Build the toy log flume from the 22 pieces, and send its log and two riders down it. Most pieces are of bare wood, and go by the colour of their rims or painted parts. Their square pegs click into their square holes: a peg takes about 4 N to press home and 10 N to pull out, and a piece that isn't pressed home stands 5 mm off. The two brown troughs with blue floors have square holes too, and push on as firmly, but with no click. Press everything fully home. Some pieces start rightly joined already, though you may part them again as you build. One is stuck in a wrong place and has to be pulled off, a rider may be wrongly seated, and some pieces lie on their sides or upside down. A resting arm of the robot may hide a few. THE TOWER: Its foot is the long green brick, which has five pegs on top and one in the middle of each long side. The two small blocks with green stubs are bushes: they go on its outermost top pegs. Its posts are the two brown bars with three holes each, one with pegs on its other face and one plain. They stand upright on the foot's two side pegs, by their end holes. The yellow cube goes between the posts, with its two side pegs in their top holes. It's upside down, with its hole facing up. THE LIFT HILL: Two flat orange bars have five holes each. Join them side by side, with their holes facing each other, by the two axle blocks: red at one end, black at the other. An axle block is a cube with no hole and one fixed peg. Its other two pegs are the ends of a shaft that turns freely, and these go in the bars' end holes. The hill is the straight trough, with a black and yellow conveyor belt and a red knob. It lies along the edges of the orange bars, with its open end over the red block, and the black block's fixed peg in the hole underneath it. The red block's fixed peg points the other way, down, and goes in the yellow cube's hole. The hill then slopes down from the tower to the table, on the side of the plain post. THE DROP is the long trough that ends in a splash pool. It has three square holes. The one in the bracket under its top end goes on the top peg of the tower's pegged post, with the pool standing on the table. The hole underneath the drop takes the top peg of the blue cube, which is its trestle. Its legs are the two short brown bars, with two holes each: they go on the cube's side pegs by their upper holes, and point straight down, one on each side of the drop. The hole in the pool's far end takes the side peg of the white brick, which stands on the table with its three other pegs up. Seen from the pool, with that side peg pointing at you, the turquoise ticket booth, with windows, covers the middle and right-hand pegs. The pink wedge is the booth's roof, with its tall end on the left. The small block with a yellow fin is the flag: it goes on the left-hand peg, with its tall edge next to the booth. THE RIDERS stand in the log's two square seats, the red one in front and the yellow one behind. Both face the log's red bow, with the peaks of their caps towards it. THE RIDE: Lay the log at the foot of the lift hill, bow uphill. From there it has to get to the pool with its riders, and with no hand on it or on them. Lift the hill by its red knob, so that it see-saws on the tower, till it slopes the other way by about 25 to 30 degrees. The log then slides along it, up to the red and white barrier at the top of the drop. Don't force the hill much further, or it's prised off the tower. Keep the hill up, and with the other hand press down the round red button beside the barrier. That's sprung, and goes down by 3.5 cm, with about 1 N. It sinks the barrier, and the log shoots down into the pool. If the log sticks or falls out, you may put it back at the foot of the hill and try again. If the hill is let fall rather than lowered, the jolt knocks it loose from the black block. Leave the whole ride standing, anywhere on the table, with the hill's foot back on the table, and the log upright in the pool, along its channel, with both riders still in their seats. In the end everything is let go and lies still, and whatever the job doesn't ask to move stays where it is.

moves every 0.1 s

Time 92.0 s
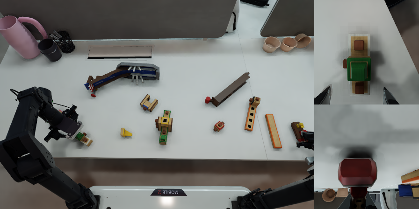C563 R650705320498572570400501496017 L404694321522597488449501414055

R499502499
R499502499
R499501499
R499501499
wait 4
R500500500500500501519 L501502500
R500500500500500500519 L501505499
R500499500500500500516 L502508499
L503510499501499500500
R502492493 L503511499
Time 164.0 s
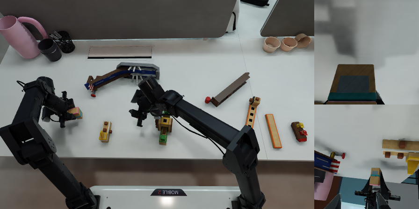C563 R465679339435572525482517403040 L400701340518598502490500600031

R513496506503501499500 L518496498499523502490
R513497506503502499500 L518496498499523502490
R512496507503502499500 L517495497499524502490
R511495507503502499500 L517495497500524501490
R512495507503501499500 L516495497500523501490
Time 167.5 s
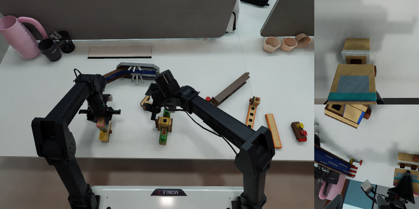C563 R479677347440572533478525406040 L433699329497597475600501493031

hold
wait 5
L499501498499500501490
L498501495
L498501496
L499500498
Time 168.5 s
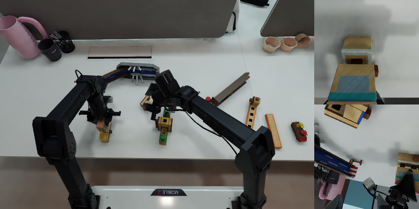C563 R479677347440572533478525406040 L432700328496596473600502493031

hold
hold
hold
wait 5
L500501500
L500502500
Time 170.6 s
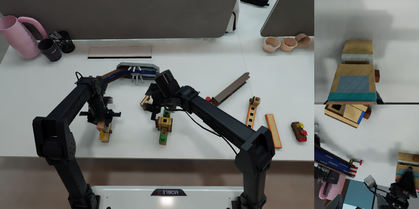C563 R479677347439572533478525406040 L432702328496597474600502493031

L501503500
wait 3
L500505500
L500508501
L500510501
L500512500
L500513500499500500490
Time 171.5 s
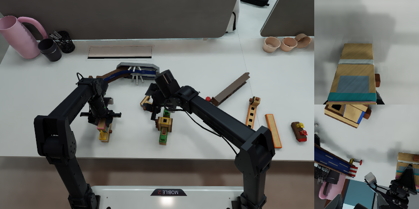C563 R479677347439572533478525406040 L432703328496596474600502493031

L500514500
L500514501
L500513501
L500513501
L500513501
L501509500
L500505500
L500501500
L501498499
L500498499
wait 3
L500494500
L500490500
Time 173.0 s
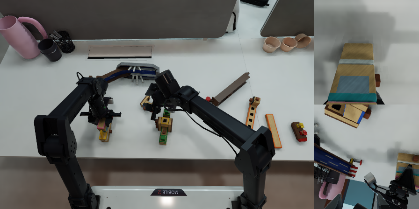C563 R479677347439572533478525406040 L432703328496596473600502493031

L489486504500499500490
L478485507500498500490
L467488509500497500490
L464492507499498501490
L464495506499498500490
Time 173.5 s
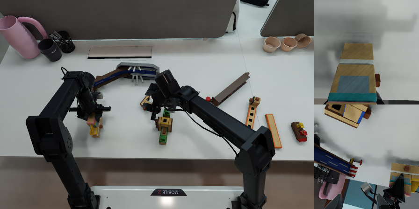C563 R479677347439572533478525406040 L420698333498596474600502498031

L463496505500498500490
L463496503500498500490
L462495502500498500490
L463496500499498500490
L462496498
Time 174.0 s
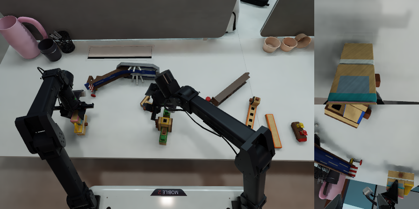C563 R479677347439572533478525406040 L403697335499597474600501503031

L463496496499499500490
L463496495500498500490
L463496493500498501490
L463496492499498501490
L464496491499498500490
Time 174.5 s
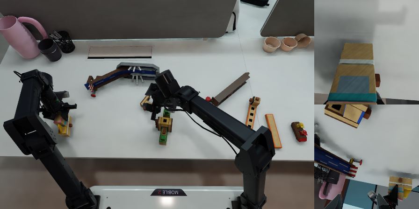C563 R479677347439572533478525406040 L385696333500597474600502508031

L465496489
L473497490499499500490
L480497492
L487499494
L488499494500500500490
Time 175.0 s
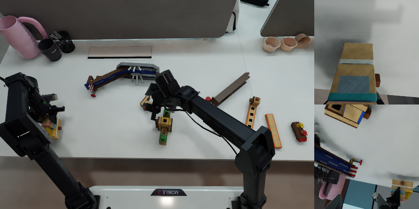C563 R479677347439572533478525406040 L375696329501596473600501510031

L487499494
L487499495
L487501495500499501490
L487502495
L488504496
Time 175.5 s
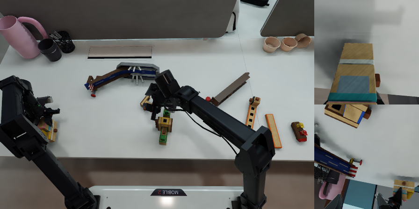C563 R479677347439572533478525406040 L369697327502596473599501511031

L489505496
L492507498
L495508498
L497507499
L498506499
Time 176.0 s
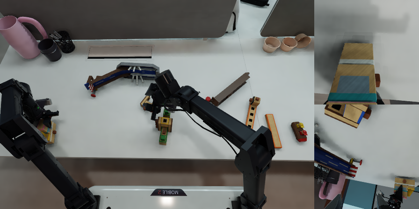C563 R479677347439572533478525406040 L367701326502596473599501511031

L498506499
L498506499
L498505499
L498504499
L498502499
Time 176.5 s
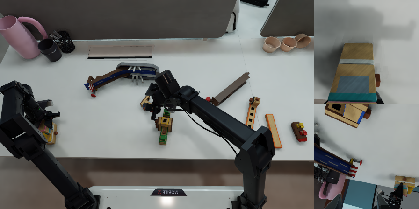C563 R479677347439572533478525406040 L367703326502596473599501511031

hold
hold
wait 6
R504500499501501497515 L500500500500499500519
R508500499501501494515 L500500500500500500519
R519499497502501488509 L500500500500500500517
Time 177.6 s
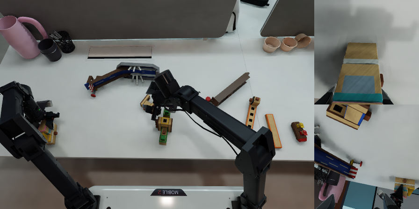C563 R481677346442574534478526406053 L366704325501596473599503511047

R527500495503502482500 L503499502
R534505493503502478500 L503493505501501500500
R536510491503501477500 L502486508502501500500
R538515490503500476500 L501479509504501501500
R539516490503499476500 L501475508504500501500
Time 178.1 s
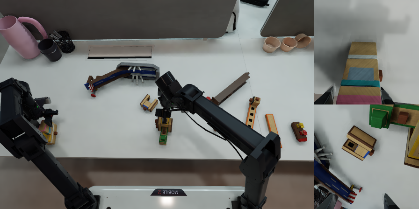C563 R495679343468586540487537408054 L366699328499597475599504510049

R539518489502499476500 L502471508504501502500
R540517489502498476500 L503469508505501502500
R540516488502497475500 L504473506504501501500
R541514488502497475500 L503478504503501501500
R541513488501497475500 L504487503
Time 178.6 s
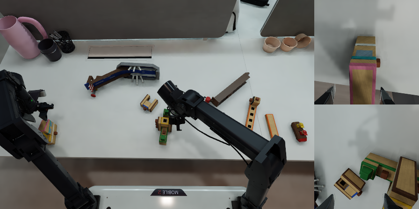C563 R511684339494591542502542409054 L366689330495598480599507509049

R541512488501496475500 L503493502
R541511488501495475500 L503496501
R540509488501495475500 L502497501
R539507489500495476500 L502497501
R539506489500494475500 L502497501
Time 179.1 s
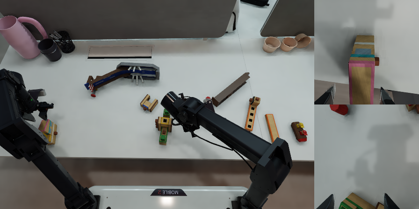C563 R529688333524586545525539411054 L366687331495598480599507509049

R539506489500494475500 L502498501
R537505489499493475500 L501498501
R536505490499493475500
R535505490499493475500
R533506491499493475500
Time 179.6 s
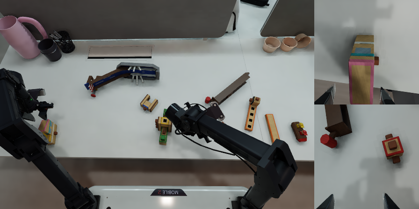C563 R544691328547574548545526415054 L366687331495598481599507509049

R532507491499493475500
R528508493499493478500
R523508495499494481500
R517507497500495485500
R514507497500496487500
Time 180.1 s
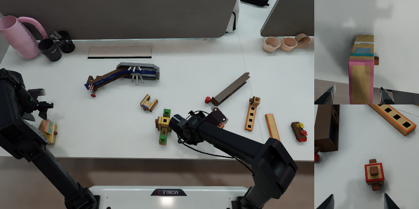C563 R554695326559562552557513419054 L366687331495598481599507509049

R512508497499496489500
R512509497499497489500
R511510497499497490500
R510510497499498491500
R508511498499498492500
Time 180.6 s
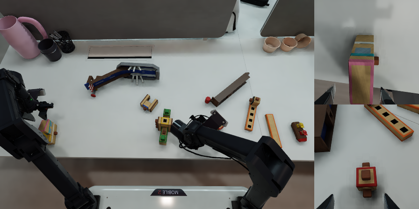C563 R557699324563557553561507421054 L366687331495598481599507509049

R507511499500498493500
R506511499500498494500
R505510500500499495500
R504508500499499495500
R505507499499499495500
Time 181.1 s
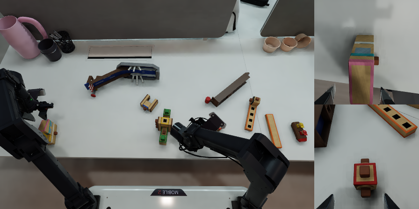C563 R557704325563556554562506422054 L366687331495598481599507509049

R506507498500500496500
R506507498500500496500
R505505499500500496500
R505504499500499496500
R505502499500499496500
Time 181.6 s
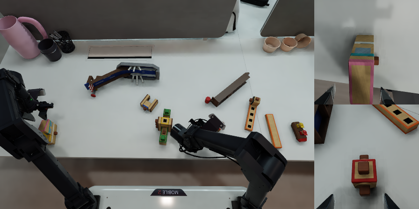C563 R557707324563556554562506422054 L366687331495598481599507509049

R506501499499500495500
R506500499499500495500
R506500499499500495500
R506499499499500495500
R506499499499499495500
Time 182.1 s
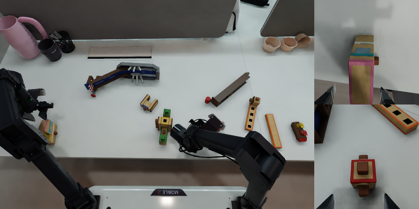C563 R558707324564555554562504422054 L366687331495598481599507509049

R504499499500500497500
R502500499
hold
hold
hold
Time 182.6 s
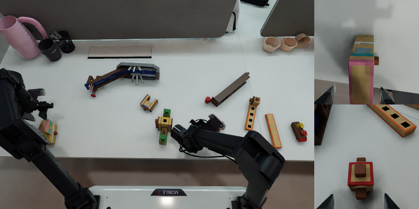C563 R559707324565553554562503422054 L366687331495598481599507509049

hold
R502501501
R503502502
R505505504
R507506506
R508506507500499499500
R508506508
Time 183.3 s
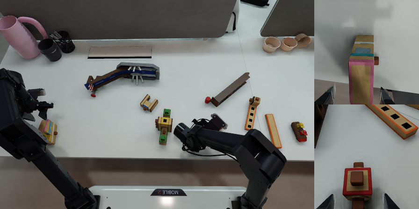C563 R562709326566553553562502422054 L366687331495598481599507509049

R507506508
R506506507
R504504505
R503503505
R504504505
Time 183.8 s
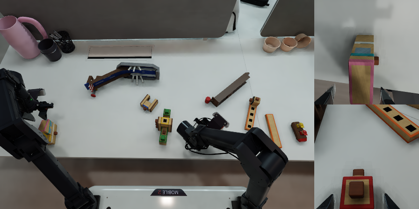C563 R565711328566553554563502422054 L366687331495598481599507509049

R505505505
R503503504
R502502504
R502503503
R502503502
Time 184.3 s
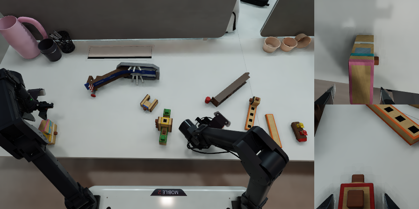C563 R566713329566553554563502422054 L366687331495598481599507509049

R501502502
R500501501500500501460
R499500501500500501460
R499500501500500500460
R500501501500499500470
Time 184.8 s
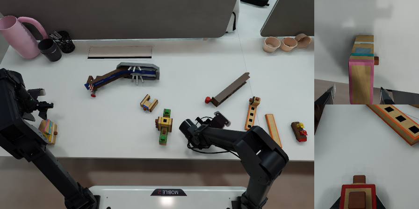C563 R567713330566553554563502422031 L366687331495598481599507509049

R500500500500500500470
R499500500500500501470
hold
hold
hold
hold
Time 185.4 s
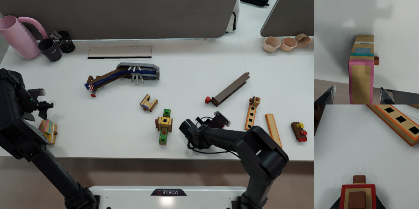C563 R567713330566553554563501422031 L366687331495598481599507509049

R499495500 L503499505501502501500
R500490500 L506497510502505501500
R504479500499502500490 L512494521505510502500
R507472500497503501490 L517491528507514503500
R514478499493507506490 L519490532509516504500
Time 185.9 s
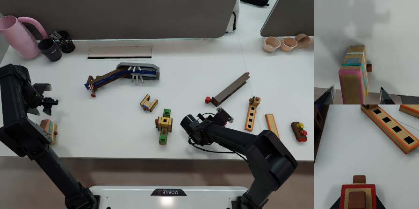C563 R568705330565557551560502420031 L371684338491599487600509496049

R519488497489509510490 L521489532509516504500
R521498495487511512490 L522489532509516504500
R519502494488510513490 L523489531509515504500
R517504493489510513490 L524489531509515504500
R516505494489510514490 L524489530509516504500
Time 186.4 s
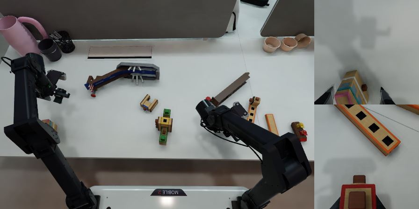C563 R576705328558576528544499410031 L383680352484599503595516474049

R514505494490511515490 L526490529509516503500
R513505493491511515490 L527491528509515503500
R511505493492510516490 L529493527508515503500
R510505493492510516490 L530494527508516503500
R509503494493510517490 L531495525508516503500
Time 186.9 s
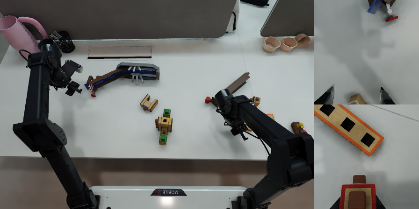C563 R582706325542590509528496404031 L395677362483597517586523455049

R507502495494510517490 L532496524508515503500
R506501495495510517490 L533497524507515502500
R506501495496511517490 L533497523507515502500
R506499496497511518490 L534498521507514502500
R505498497497511518490 L536500520507514502500
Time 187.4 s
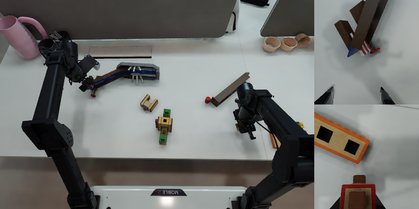C563 R586706324514599498508497400031 L412676372486594530571531437049

R504497498498510518490 L536500519507514502500
R504496499499510518490 L536500518507515502500
R505495500500511518490 L536500516507514502500
R505493501501511518490 L537500515507514502500
R505493502502511518490 L538500514507514502500
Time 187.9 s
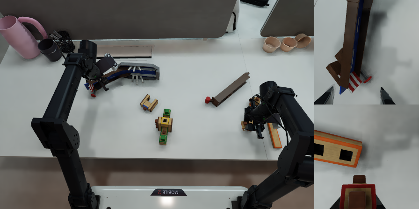C563 R589703325486599499489497401031 L430677378491591540555538425049

R505492503503511518490 L538500514507514501500
R505493503504510517490 L538499512507513501500
R505493504505509516490 L539499511507513501500
R505494504505509515490 L540499508507514501500
R506495505505509514490 L540499508507513501500
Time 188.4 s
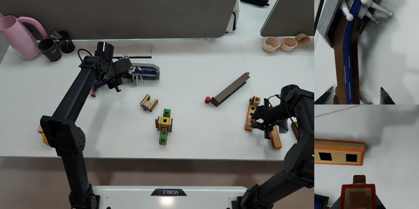C563 R593700326465593510472500404031 L446678382499588548538545419049

R506497505506508513490 L541498506507513501500
R507499506506508513490 L541498505507513501500
R505504504505505510490 L540499503507513501500
R502509504504503507490 L540498503508513501500
R499511503502501504490 L540497502508513500500
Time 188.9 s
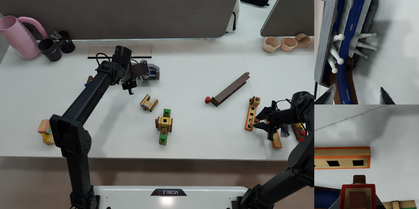C563 R596701328454587519462500407031 L465679382508584553519551416049

R498511502 L540496501508512500500
R498508501 L537496499507511500500
R498505501 L532496499507510500500
R498503502 L526495500506508500500
R498502501 L516495501505505499500
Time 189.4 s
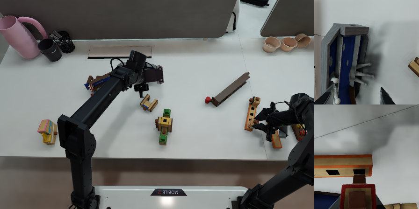C563 R596704328454586520462501407031 L480679380516580557504557418049

R497501501 L513495501504504499500
R497500501 L513496501504503499500
R497500501 L515496501504503499500
R497500501 L513497500503503499500
R498501500 L512497500503503499500
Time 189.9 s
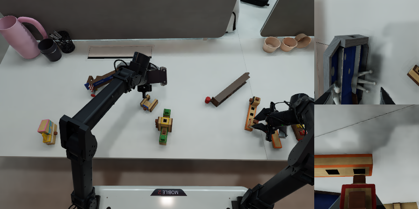C563 R596704328453586520462501408031 L484679379519579558500559420049

L510497501503503499500
L510497501503503499500
L512497501503503499500
L509497501503502499500
L506497502
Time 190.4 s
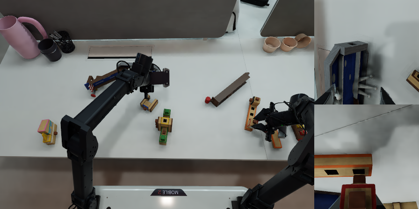C563 R595704328452586520462501407031 L487679379520578559497561420049

L503497502
L503496502
L503497502
L503496503
L502497502
